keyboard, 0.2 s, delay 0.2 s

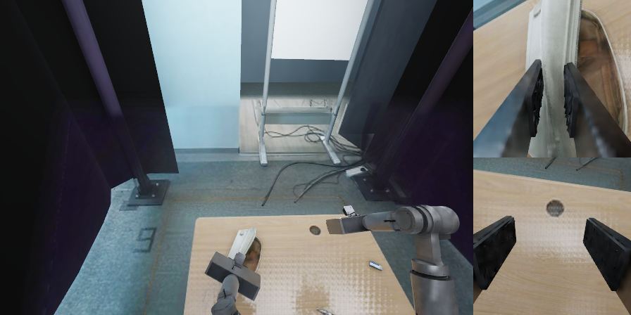R 362 688 466, -7 84 53, 99 -1 14, 56. L 10 821 408, 12 68 72, 90 24 -37, 13. Base. Camera 906, 0 63 77, 100 0 0

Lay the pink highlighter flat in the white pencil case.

R> x1 L> a10 r4 w4 k3 l7 x5
